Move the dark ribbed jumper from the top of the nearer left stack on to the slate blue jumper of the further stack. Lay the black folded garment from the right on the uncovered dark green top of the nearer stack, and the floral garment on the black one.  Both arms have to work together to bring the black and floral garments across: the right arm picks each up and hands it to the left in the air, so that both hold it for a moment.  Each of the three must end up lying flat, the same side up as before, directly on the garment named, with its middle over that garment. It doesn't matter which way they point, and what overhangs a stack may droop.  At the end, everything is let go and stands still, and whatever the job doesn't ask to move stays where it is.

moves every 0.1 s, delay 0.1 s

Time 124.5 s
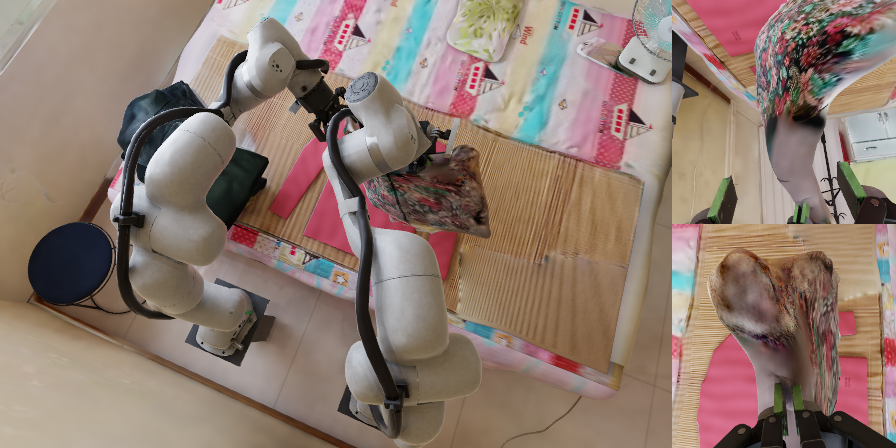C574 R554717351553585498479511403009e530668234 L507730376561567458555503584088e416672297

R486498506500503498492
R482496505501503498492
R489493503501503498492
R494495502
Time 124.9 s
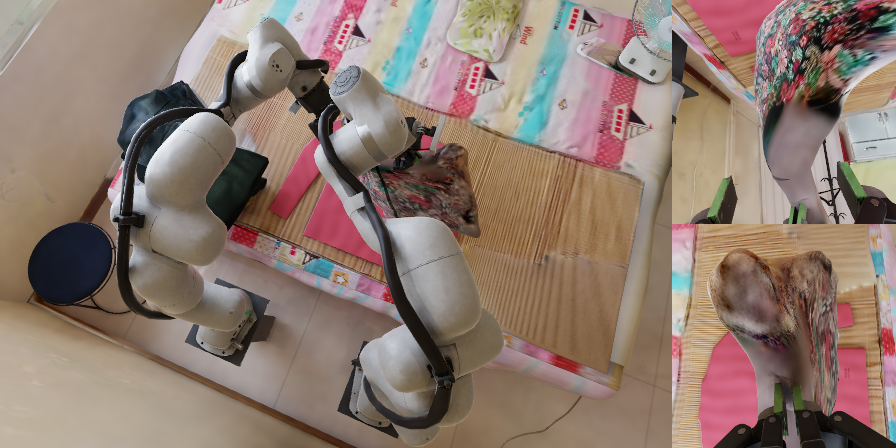C574 R548718353554584497476512404009e541670241 L507730376561567458555503584088e416672297

R494498502
R495497502500502499492
R495495502
R494496503
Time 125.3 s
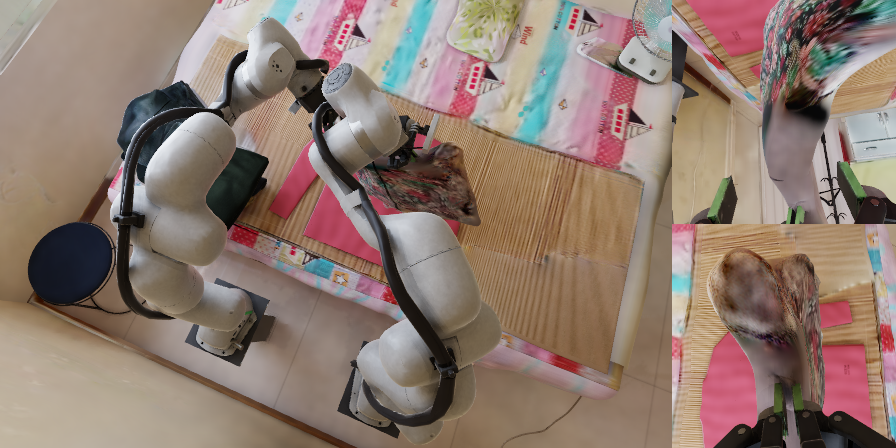C574 R544717354555584495474512404009e542672244 L507730376561567458555503584088e416672297

R496497503500501499492
R499497501
R500497501
R503496501
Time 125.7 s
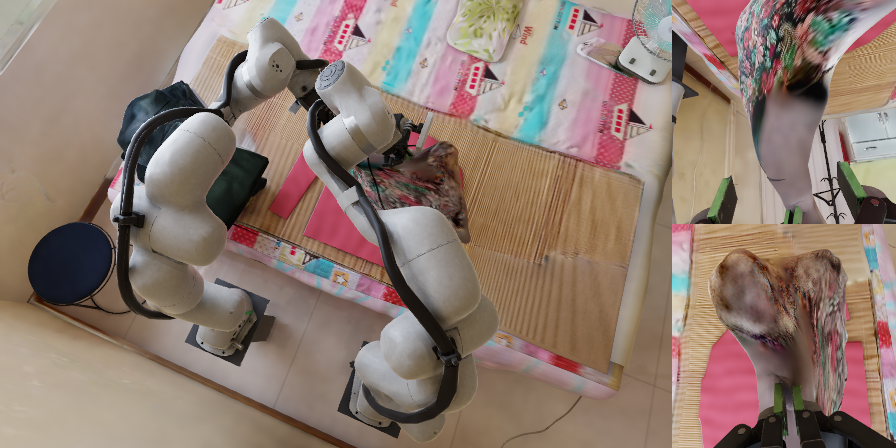C574 R542717354555584494473511404009e543673247 L507730376561567458555503584088e416672297

R502496500
R502497500
R502497500
R501497500
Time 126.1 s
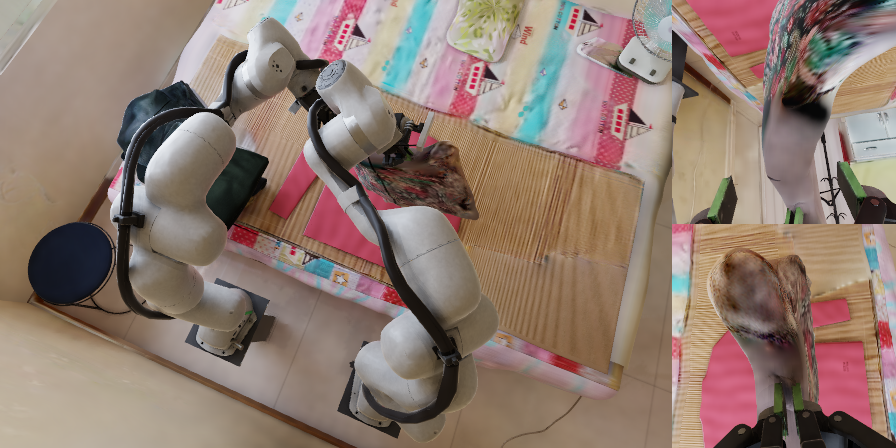C574 R542717355555583495473512405009e543673248 L507730376561567458555503584088e416672297

hold
hold
hold
hold
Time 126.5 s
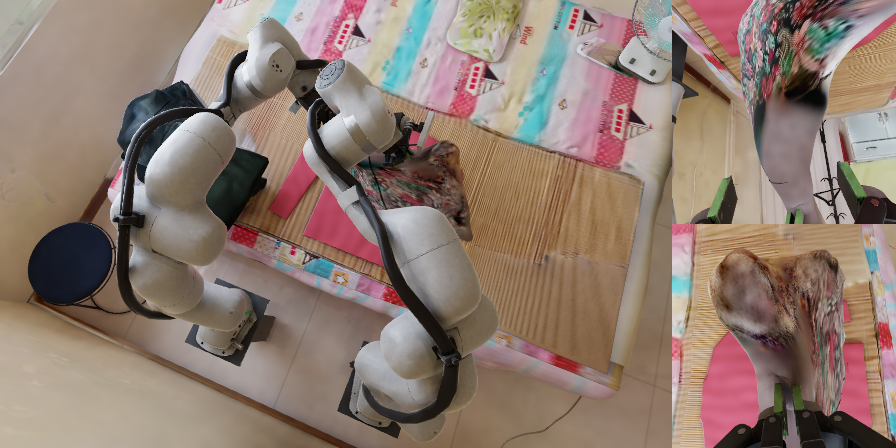C574 R542716354555583494473512405009e543673248 L507730376561567458555503584088e416672297

hold
hold
hold
hold
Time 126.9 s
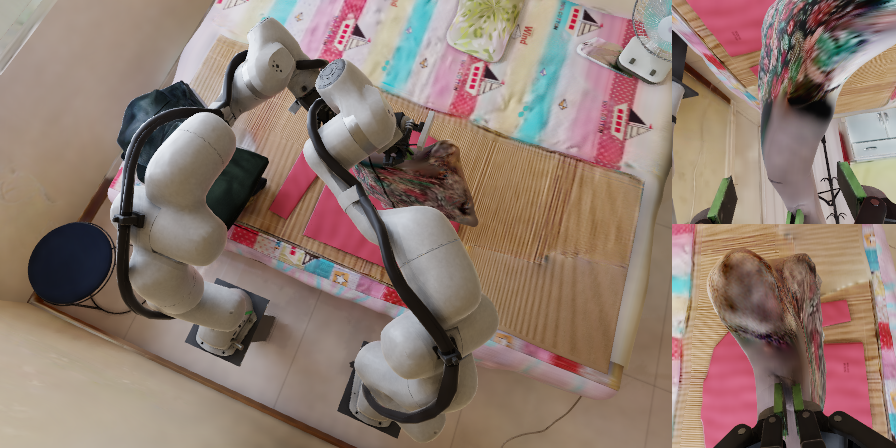C574 R542716355555583495473512405009e543673248 L507730376561567458555503584088e416672297

hold
hold
hold
hold
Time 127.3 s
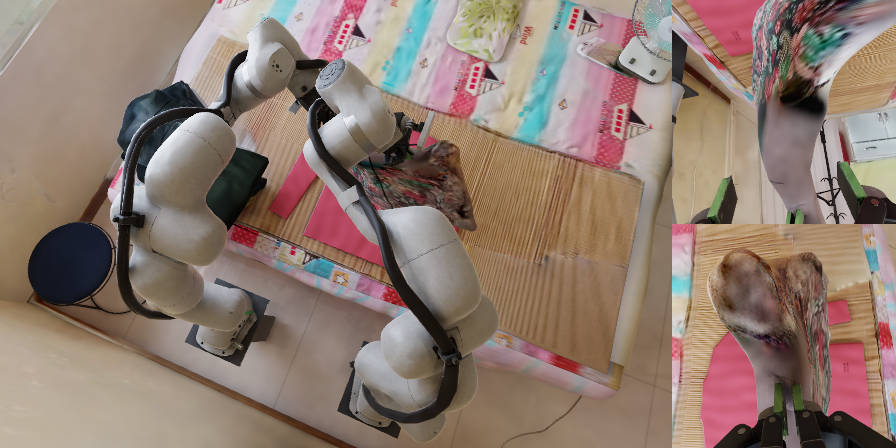C574 R542716355555583495473512405009e543673248 L507730376561567458555503584088e416672297

hold
hold
hold
hold
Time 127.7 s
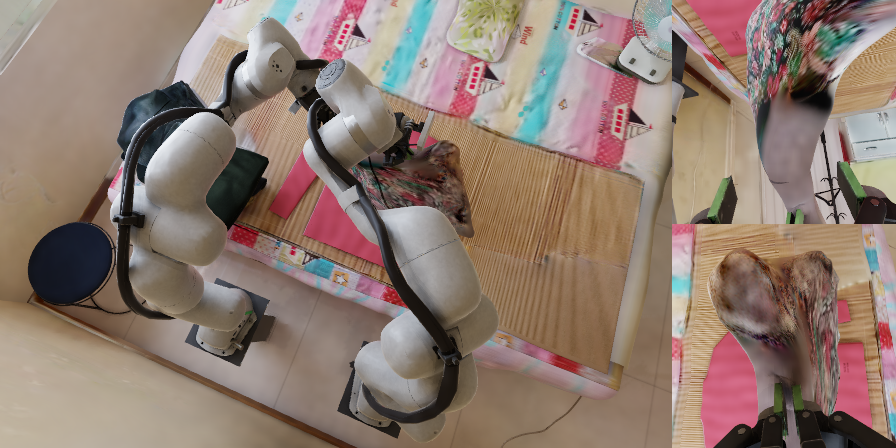C574 R542716355555583495473512405009e543673248 L507730376561567458555503584088e416672297

hold
hold
hold
hold
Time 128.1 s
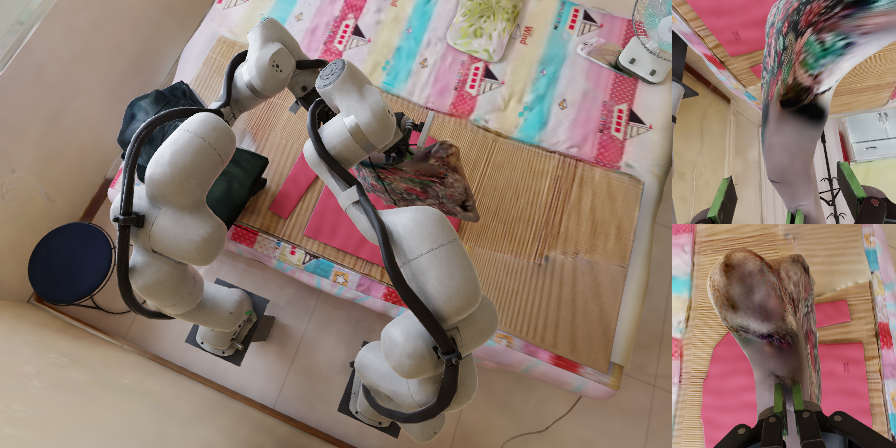C574 R542716355555583495473512405009e543673248 L507730376561567458555503584088e416672297

hold
hold
hold
hold
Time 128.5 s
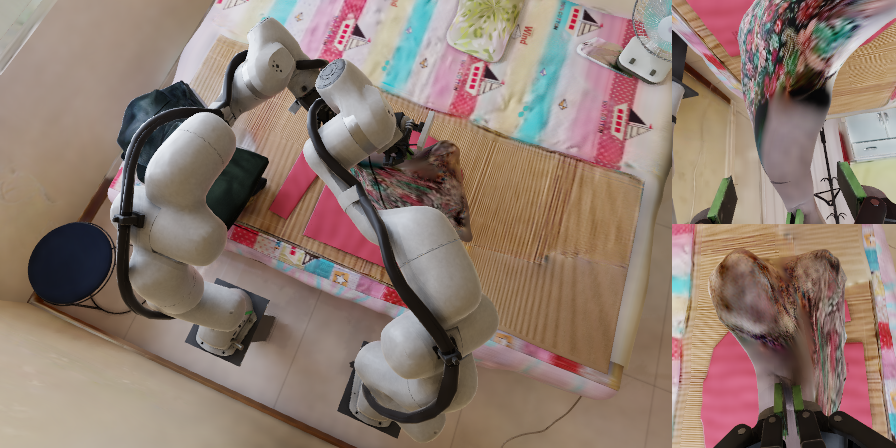C574 R542716355555583495473512405009e543673248 L507730376561567458555503584088e416672297

hold
hold
hold
hold
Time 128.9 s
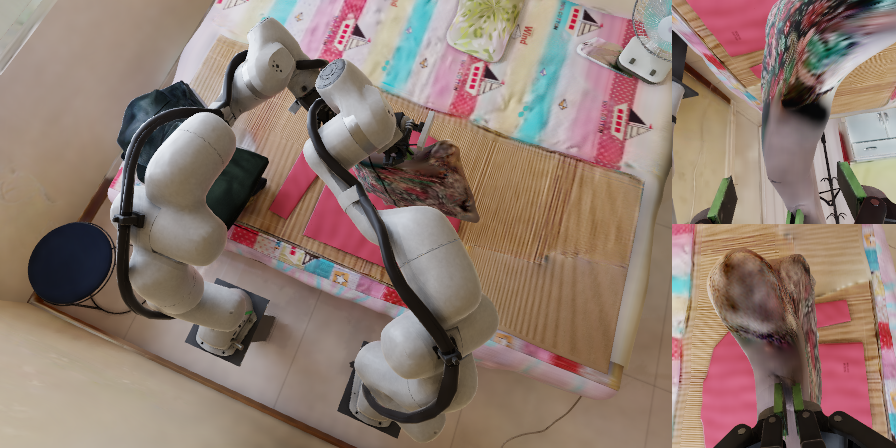C574 R542716355555583495473512405009e543673248 L507730376561567458555503584088e416672297

hold
hold
hold
hold
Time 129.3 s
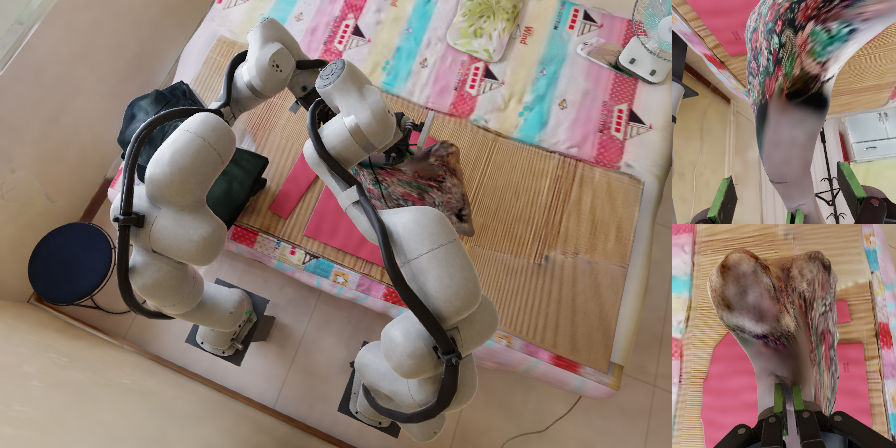C574 R542716355555583495473512405009e543673248 L507730376561567458555503584088e417672297

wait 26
L510509494
L521518488
L524520487
L519517489
L513514492
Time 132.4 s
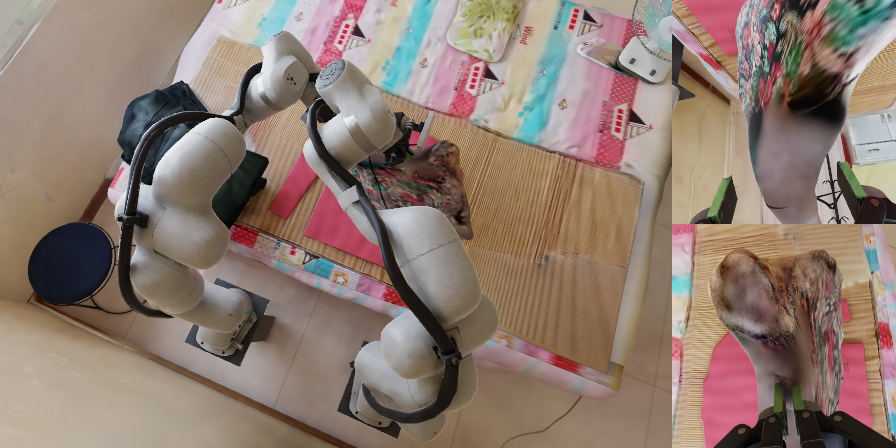C574 R542716355555583495473512405009e543673248 L514736372561567457555503583088e418672296

L514515491
L510509494
L506506496
L505506496
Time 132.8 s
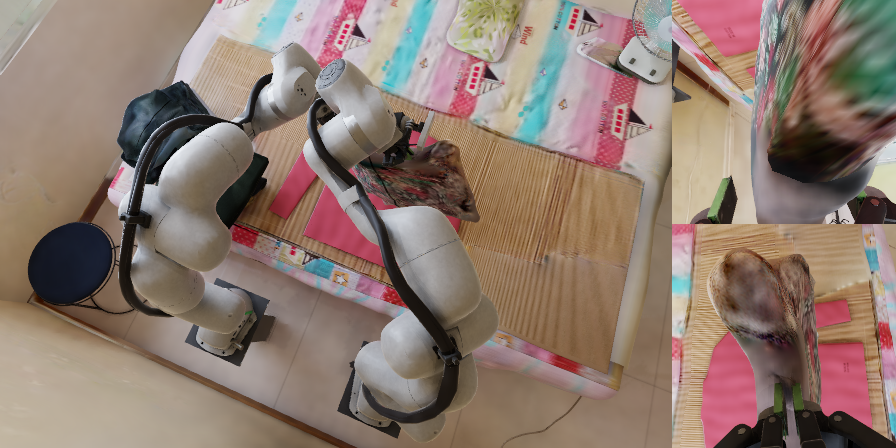C574 R542716355555583495473512405009e543673248 L519741369561567457555503584088e419672296

L508508495
L507507496
L505504497
L504504497
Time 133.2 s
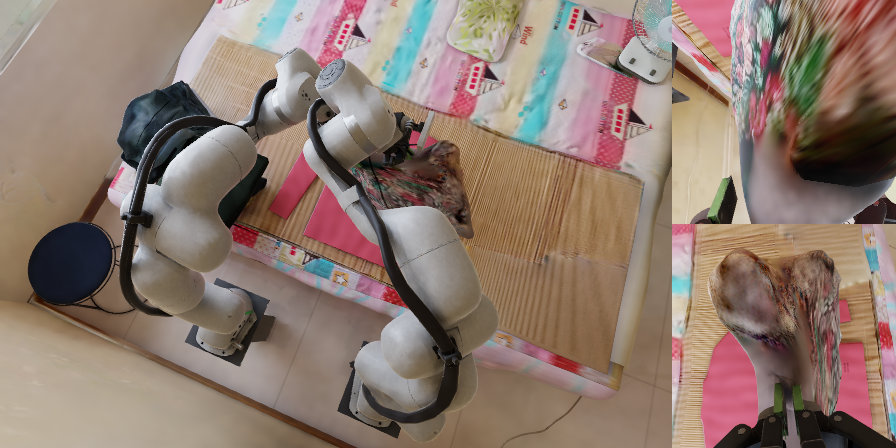C574 R542716355555583495473512405009e543673248 L521744367561567457555503584088e420672296

L506505497
L506505497
L503503498
L501501499501500499460
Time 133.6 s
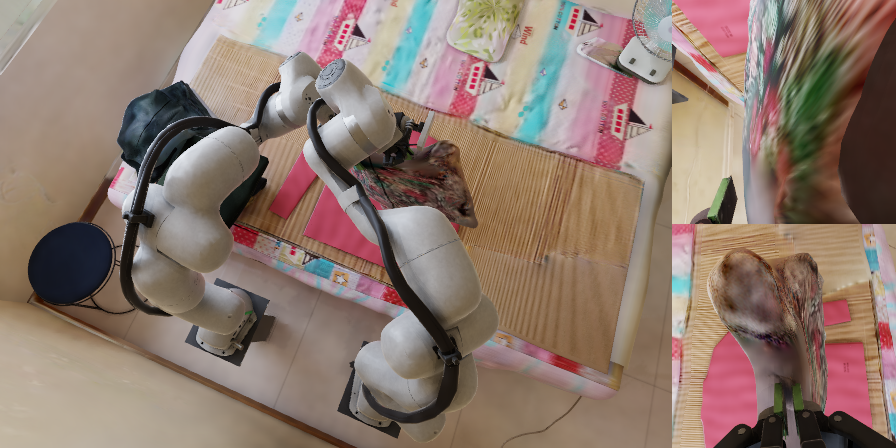C574 R542716355555583495473512405009e543673248 L523746366561567457555503584088e420672296

L500500500501500499460
L500500499500500499460
L500500499500500500460
L500500500500500500460
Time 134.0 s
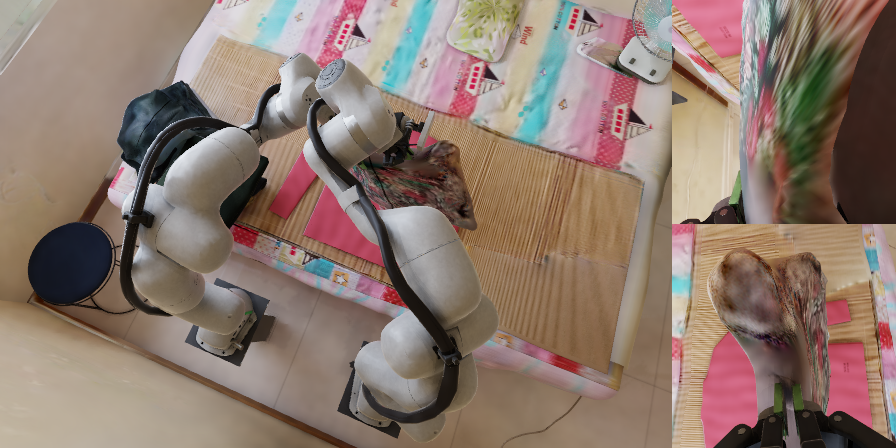C574 R543716355555583495473512405009e543673248 L523746366561567458555503583060e420672296

L500499500500500500460
L500500501500500500460
L501500500500500500463
L501500500500500500463
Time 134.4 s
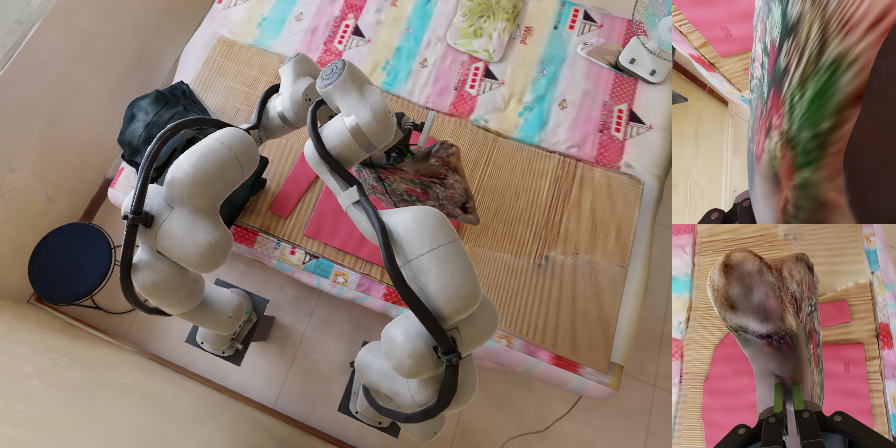C574 R543716355555583495473512405009e543673248 L523746366561567458555503583038e420672295

L501500500500500500463
hold
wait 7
R506505495505500507492 L500497501505500506490
R508502490507500511492 L500494501509500513490
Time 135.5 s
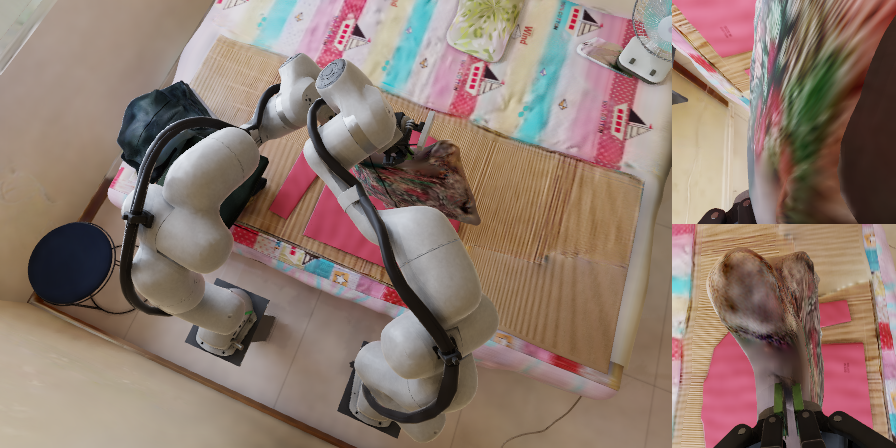C574 R543716355554584495472512405009e541672246 L523746366560568458555502583038e420672295

R512508492507500510492 L501494500507500510490
R509514492506501509492e419494460 L499497499506500510490
R504513497506501508492 L497500502503500506490
R511508494508500510492 L501491502507500509490
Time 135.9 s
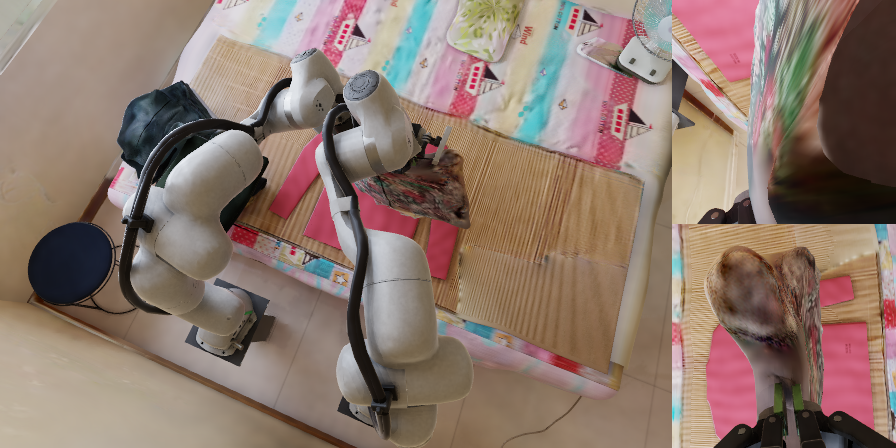C574 R545719352543590502470516406009e525668232 L522745366550579464556503583038e421671293

R510514492509500514492 L499492500508500513490
R513520492511500518492 L499492501511499517490
R512518492511501515492 L501491499511500516490
R507519493511500515492 L498492500510501515490
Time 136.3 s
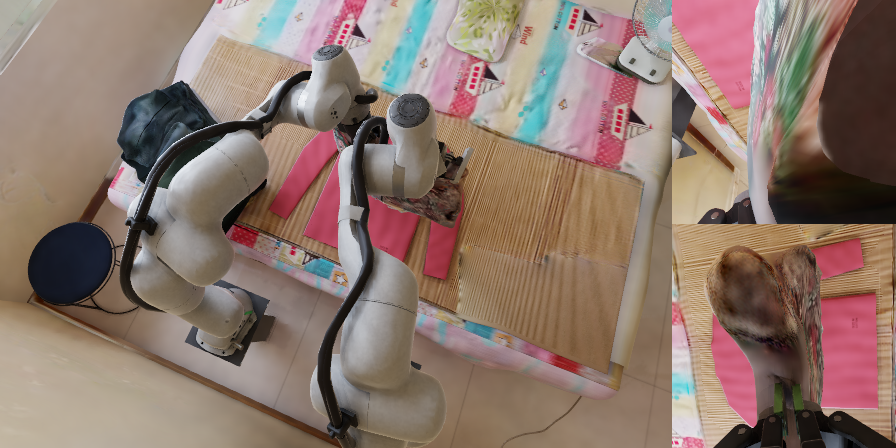C574 R550723350525596514466522409009e513668222 L523743367535591475555502584038e423671291

R506521495511500516492 L498492500509500516490
R506520495511500516492 L499491500509500516490
R503513498506500509532 L500493500506500509490
R500506499502500502532 L500496500
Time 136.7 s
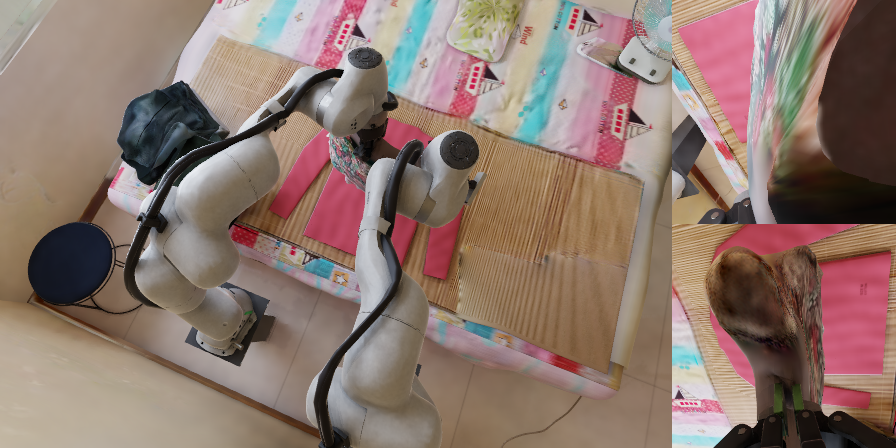C574 R552730348503596529459528413009e511668215 L522740367512599489555502583038e426672291

R497502499499501499530 L498499500
R504501498499501499520 L495500500
R507503498499501500511 L497499499
R506502499 L497499499
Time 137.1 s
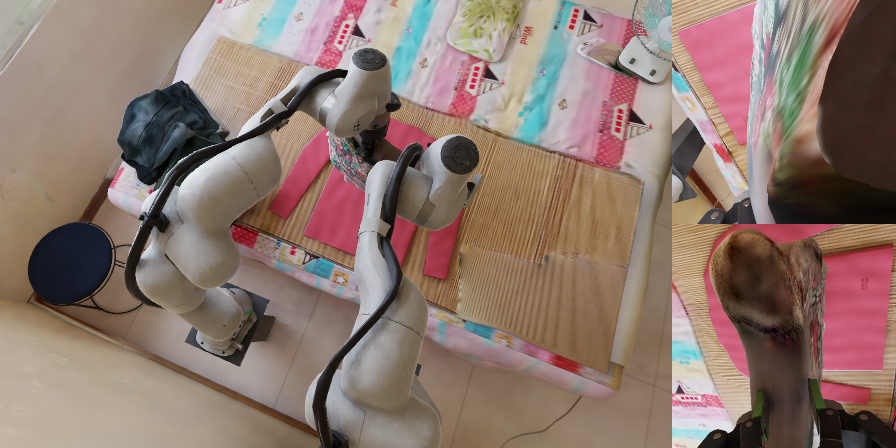C574 R551730348501595531459528413039e511669214 L522739367511599491555502584037e427672291

R504502500 L498500500
hold
hold
hold
